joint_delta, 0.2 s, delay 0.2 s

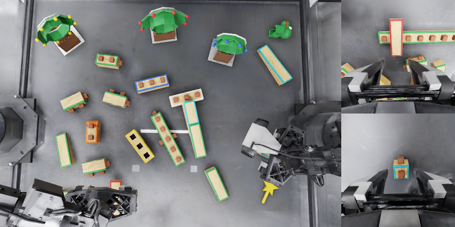R joints 17 -18 63 -2 44 43, -49 -295 31, 0 0 -100, 91 -42 0, 55. L joints -26 8 19 1 64 64, -154 132 90, 3 1 -100, -1 100 1, 52. Camera -7 -11 712, 9 -1 -100, 2 -100 1

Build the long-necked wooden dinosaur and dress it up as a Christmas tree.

R500506504500491500501 L500500500500500500501
